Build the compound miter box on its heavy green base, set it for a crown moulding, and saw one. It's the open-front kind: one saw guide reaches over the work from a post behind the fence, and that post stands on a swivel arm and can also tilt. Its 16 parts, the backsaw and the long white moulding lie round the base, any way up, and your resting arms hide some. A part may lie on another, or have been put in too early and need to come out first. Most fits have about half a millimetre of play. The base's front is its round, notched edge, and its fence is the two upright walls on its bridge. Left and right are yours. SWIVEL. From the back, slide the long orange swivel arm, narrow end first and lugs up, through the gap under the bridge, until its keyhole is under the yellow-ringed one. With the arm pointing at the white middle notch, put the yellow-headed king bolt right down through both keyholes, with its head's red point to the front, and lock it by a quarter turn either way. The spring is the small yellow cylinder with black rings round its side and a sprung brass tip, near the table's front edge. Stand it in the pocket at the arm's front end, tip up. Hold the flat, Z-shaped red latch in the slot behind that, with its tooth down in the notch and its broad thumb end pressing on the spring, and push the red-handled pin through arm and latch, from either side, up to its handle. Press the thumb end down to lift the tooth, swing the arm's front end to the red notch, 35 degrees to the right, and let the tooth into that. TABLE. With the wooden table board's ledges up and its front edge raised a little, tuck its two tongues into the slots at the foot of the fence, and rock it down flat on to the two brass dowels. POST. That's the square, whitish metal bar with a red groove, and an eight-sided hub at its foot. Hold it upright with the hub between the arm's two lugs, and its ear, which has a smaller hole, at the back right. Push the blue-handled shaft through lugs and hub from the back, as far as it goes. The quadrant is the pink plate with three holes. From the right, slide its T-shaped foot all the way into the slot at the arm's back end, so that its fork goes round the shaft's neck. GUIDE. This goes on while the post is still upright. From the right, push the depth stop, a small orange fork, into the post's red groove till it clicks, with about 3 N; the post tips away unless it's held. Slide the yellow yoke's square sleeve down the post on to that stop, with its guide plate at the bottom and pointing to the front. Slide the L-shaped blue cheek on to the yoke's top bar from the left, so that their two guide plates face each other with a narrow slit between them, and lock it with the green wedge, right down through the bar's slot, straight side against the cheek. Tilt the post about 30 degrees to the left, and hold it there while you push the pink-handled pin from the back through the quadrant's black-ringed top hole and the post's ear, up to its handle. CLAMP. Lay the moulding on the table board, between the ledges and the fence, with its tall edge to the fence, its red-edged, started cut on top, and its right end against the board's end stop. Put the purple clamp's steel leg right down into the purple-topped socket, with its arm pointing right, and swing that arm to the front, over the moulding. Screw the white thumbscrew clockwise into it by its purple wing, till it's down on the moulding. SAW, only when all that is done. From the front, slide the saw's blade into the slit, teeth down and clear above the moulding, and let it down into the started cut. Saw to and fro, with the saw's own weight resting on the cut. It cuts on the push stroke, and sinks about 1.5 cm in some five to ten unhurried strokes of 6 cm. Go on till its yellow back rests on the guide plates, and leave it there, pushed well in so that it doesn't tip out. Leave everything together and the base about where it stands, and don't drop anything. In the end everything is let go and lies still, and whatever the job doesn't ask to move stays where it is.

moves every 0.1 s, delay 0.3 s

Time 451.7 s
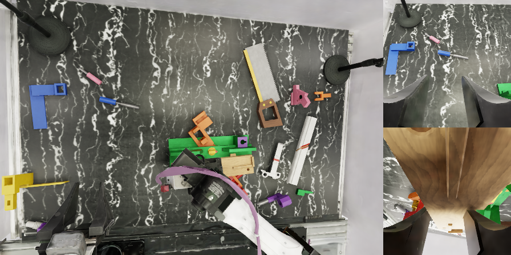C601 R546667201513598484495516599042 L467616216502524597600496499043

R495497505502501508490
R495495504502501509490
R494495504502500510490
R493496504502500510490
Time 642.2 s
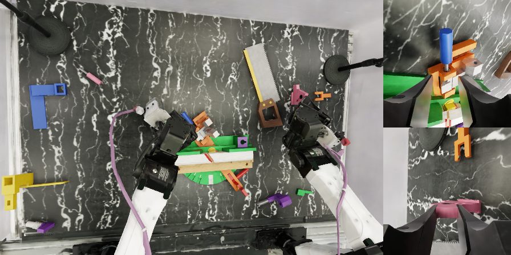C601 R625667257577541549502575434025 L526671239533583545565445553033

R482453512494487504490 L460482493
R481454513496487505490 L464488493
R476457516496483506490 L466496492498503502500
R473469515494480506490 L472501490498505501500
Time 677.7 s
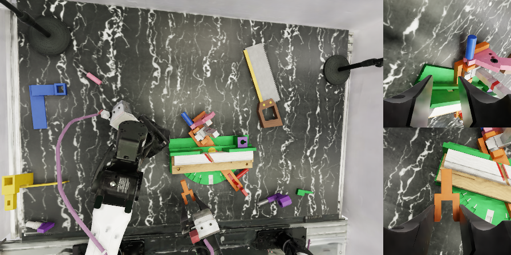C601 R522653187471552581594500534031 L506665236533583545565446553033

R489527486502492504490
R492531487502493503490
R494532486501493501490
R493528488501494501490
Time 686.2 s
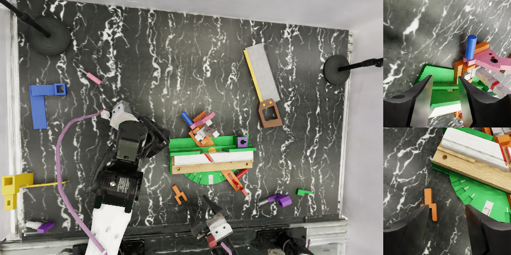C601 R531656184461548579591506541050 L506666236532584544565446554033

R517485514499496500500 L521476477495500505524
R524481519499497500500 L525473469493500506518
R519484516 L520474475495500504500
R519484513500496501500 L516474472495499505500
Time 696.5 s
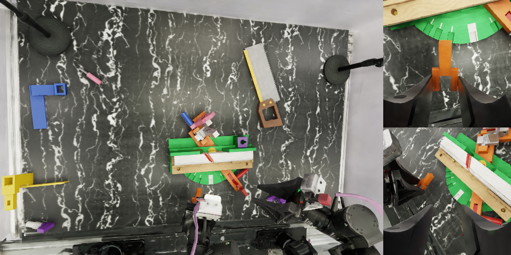C601 R563633194417543537556553564037 L532661183523577559597489476031

R473489486494490510500 L516468511523513496490
R483488491498493508500 L515467510522512496490
R491490494499495506500 L514468510521510496490
R494492494499496504500 L512469509521510495490
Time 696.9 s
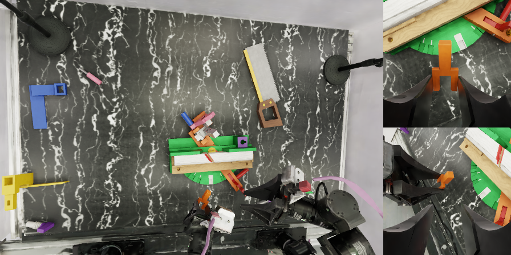C601 R555635190411539521544566561037 L536655184536566566590495456031

R495494493499496504500 L512469507519508495490
R496495493499496503500 L511469507518507494490
R496495493500495503500 L511469506517505494490
R496496493500496502500 L509473505514504494490
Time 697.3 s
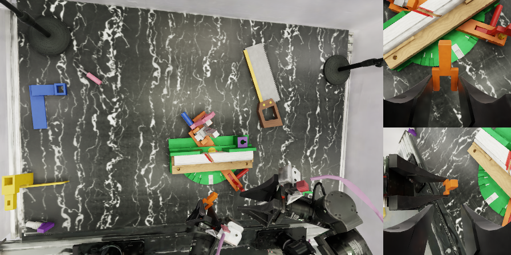C601 R554633190410537521542567561037 L538651185543557570584503446031

R497497495500497502500 L508473505514503494490
R499498498 L507473505514503494490
L506476504512502493490
L506478503509501493490
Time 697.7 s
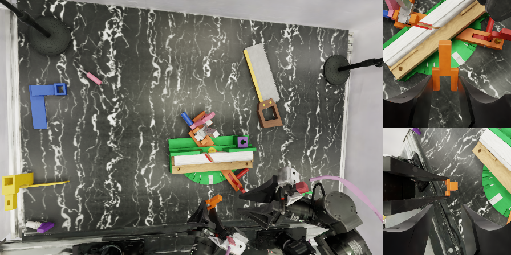C601 R552632188408535518538569562037 L540647185547550572580509441031

L506480503507500493490
L506481503506499493490
L506482503505499493490
L506483502505499492490
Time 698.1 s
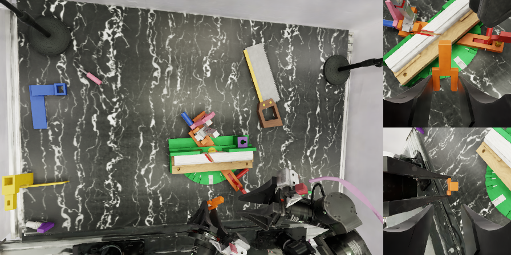C601 R552632188408534517537569562037 L540646185549546574579512440031

L506484502504499493490
L504488502503499494490
L502494502502499497490
hold
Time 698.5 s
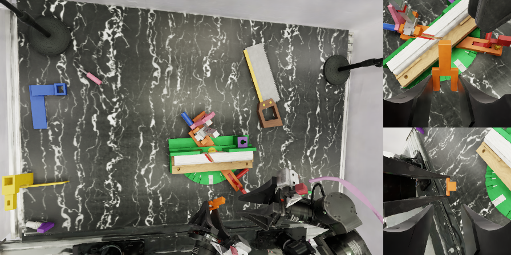C601 R552632188408534517537569562037 L541643186551542575579511440031

hold
L500503499
L499503499
L499503499
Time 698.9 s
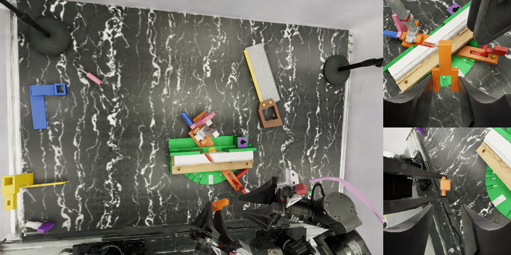C601 R552632188408534517537569562037 L542640186551539577580509441031

L499503499
L499503499
L500503499
L500502499
L500502499
R492502501 L499502500
R486503502501500499500 L499502500
R486503503
R484505504
R486503506
R486503506
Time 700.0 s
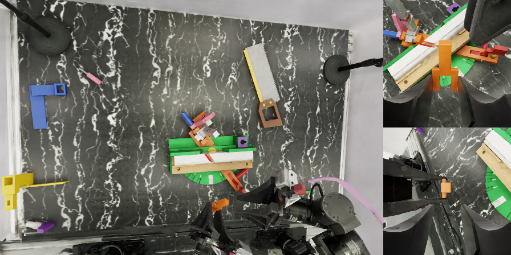C601 R550633188408535516537568563037 L542640186551539576580510441031

R489502505
R490501505
R490501504
R489502504
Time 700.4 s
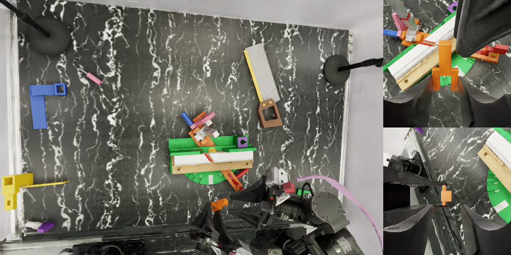C601 R547634189408535516537568563037 L541641186551539576580510441031

R488503504
R491502504
R494501504
R496499503
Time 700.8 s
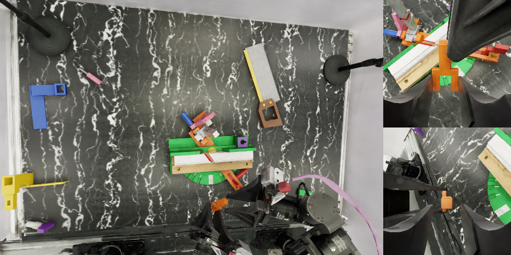C601 R544635189408535517537568563037 L541641186551539576580510441031

R497499502
R497499502
R497500502
R497500501
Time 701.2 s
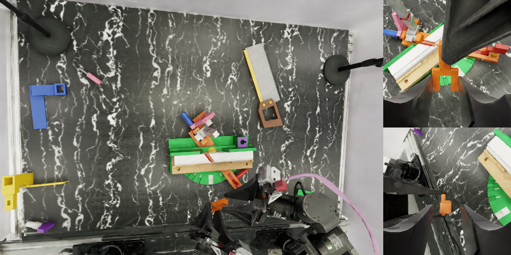C601 R544635190408535517538568563037 L541641186551539576580510441031

R498500501
hold
hold
R500500500500500500463
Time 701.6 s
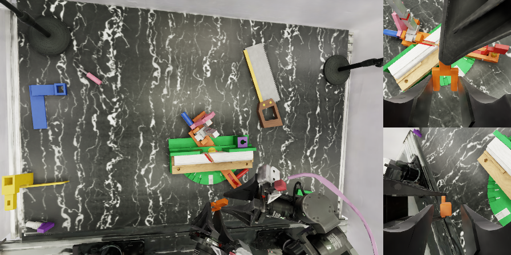C601 R543635190408535518538568563037 L541641186551539576580510441031

R500500500501499500463
R500500500501499500476
R500500501501500500488
R500500501501500500488
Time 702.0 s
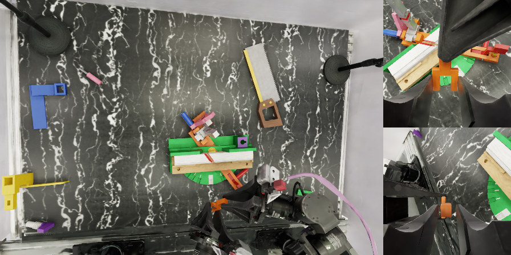C601 R543635190408535517538568563013 L541641186551540576580510441031

R501500501501500500488
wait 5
L500500500
L500500500500500500519
L500500500500500500519
L500500500500500500518
hold
hold
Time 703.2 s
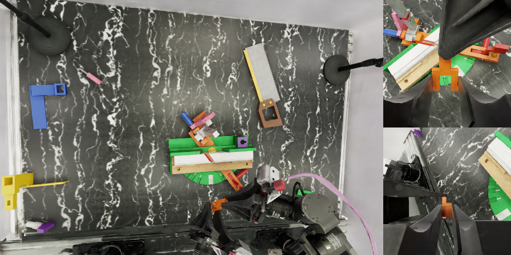C601 R543635190408535518538567564013 L541641186551540576580510441047

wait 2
L496497494
L492494489
L489492486
L489492488
L488493491
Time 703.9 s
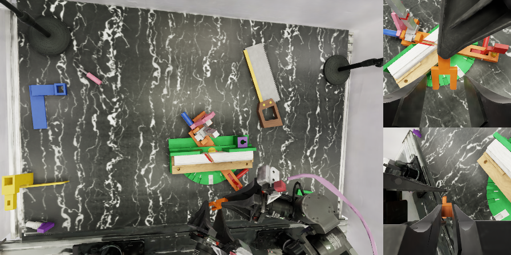C601 R543635190408535518537567564013 L541641185552540576579511440049

L488496493500496501500
L488497493500497501500
L488495493500497500500
L488492494501496499500
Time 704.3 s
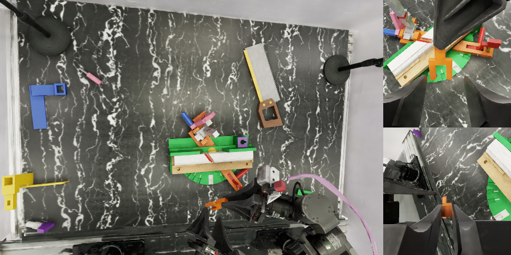C601 R543635190408535518538567564013 L540639181553540575578510439049

L488493493501496499500
L490495495500496500500
L491496498500496500500
L492497501500496500500
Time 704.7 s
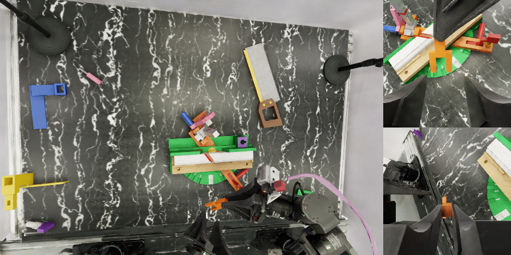C601 R543635190408535518538567564013 L538638179553540575578511438049

L494495501501497499500
L495494501501497499500
L495494501501497499500
L496494501501497499500
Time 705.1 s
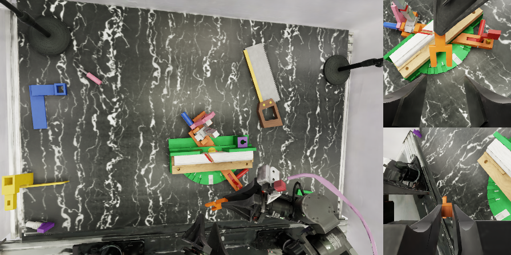C601 R543635190408535518538567564014 L537638178553541574578511439049

L498495501
L500496501
L501496501
L501496500
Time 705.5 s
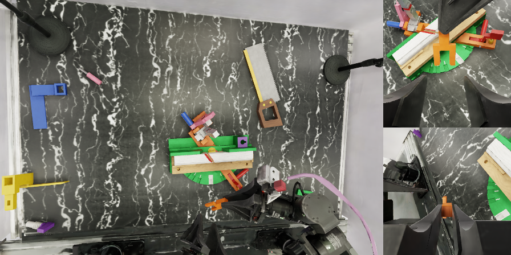C601 R543635190408535518538567564014 L536638178551541576580512441049

L502497500
L501498500
hold
hold
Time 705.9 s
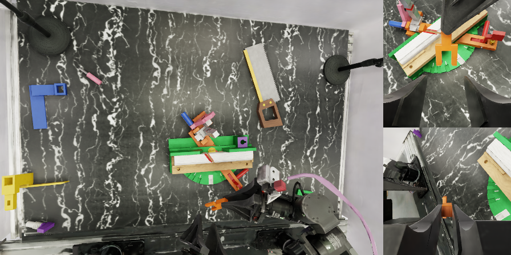C601 R543635190408535518538567564014 L536637179550540577580511441049

hold
R497492509497501502490 L507500505497502497500
R495483519494503505490 L513500510495504496500
R492475532491505508490 L519504521494506493495
R491468542490506510490 L524510531493507492495
R491464545491506512490 L528516535494510491500
R493467545490505513490 L527517536496512491500
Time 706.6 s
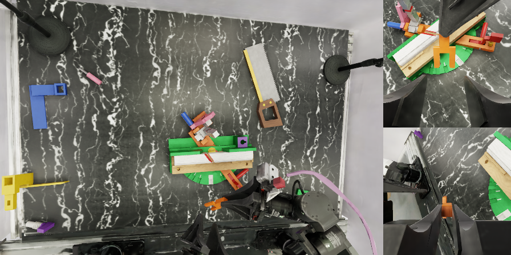C601 R542634193408534518538572559013 L537636181552541575580507441048

R495470545489505513490 L526515537499514490500
R497473546489504513490 L522514537501515489500
R500478547489504513490 L515516538503515490500
R503482548489503514490 L510517537505516491500
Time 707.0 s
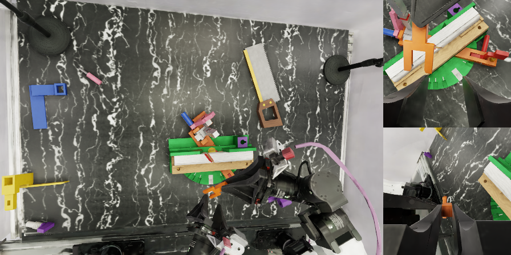C601 R541627206406527522534581547014 L542640194556542572580498440045

R505486548489503514490 L507515537506516491500
R508492547490502513490 L502512536509516491500
R510497545490502513490 L498511535510516491500
R512499543491501513490 L494511533512516492500
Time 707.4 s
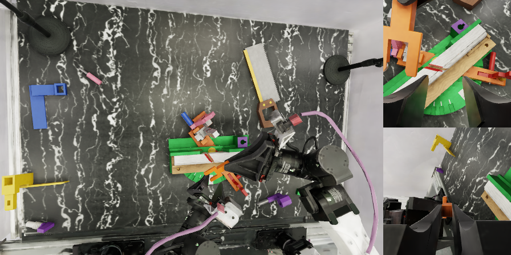C601 R542626221405519524527590533014 L543645208563536569576492435045

R515505541492501512490 L494509529512515493500
R517508538493500511490 L494508524513514494500
R519511536494500510490 L494507520513514495500
R519515532494500509490 L497507516512513496500
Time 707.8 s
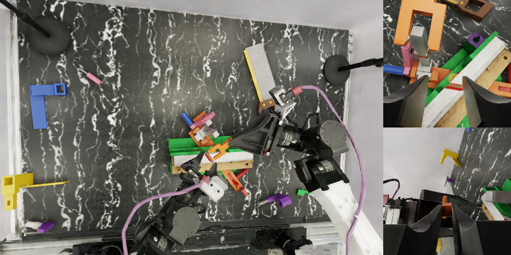C601 R546630234404512526518596520013 L539649221570528566571490430045

R520518529495500509490 L500508514510511497500
R518520524495499508490 L504507510509510498500
R516524519496499507490 L506502505508508499500
R515527516497499506490 L504497503507507499500
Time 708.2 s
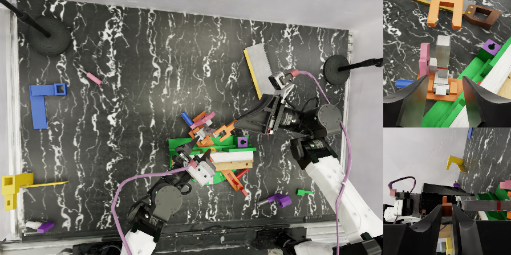C601 R552639243404507527510599509013 L537651229575520564566493425045

R512524512499499505490 L503493502507505499500
R507523507500500504490 L502493501506505499500
R503519504501500504490 L501495501505504499500
R500516501502500503490 L501497501504504499500
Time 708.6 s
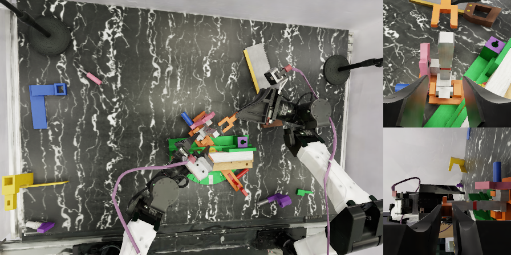C601 R557650247403504526504600500013 L538653230577518561563494423045

R500516500 L501498501503503499500
R499515499
R498513498
R497513497
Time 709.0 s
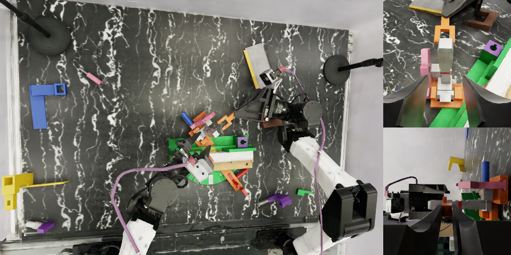C601 R557656248403501525501600500013 L538651230579515560561496421045

R496514497
R496515497 L499502500
R495515496498501500490 L499502500
R494515496 L499502500
